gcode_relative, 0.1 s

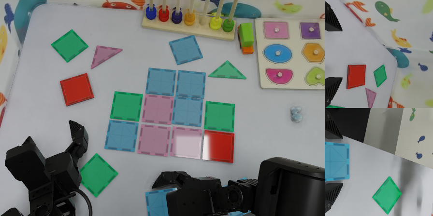R 188 52 12, -15 60 -79, 97 24 0, 84. L 320 305 85, 71 40 -57, 49 -87 0, 87. Camera 159 41 752, 34 4 -94, 10 -99 0

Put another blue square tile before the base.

T1 G91 G1 X0.0 Y0.0 Z0.0 A0.0 B0.0 C0.0 S64.5
T2 G91 G1 X0.0 Y0.0 Z0.0 A0.0 B0.0 C0.0 S88.4
